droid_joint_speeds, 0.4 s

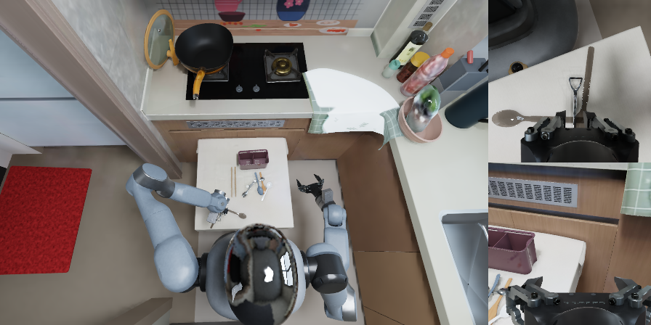R joints -88 70 47 107 11 -23 -27, 424 -330 201, 80 22 -56, 26 -96 0, 103. L joints -19 -59 111 -105 48 -8 41, 263 150 61, 1 0 -100, 37 93 0, 27. Camera 64 31 1416, 35 -2 -94, -3 -100 1

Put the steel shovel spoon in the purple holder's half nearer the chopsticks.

[0.00, 0.00, 0.00, 0.00, 0.00, 0.00, 0.00, 0.00, 0.20, -0.08, 0.03, 0.23, 0.08, 0.04, -0.12, 0.81]
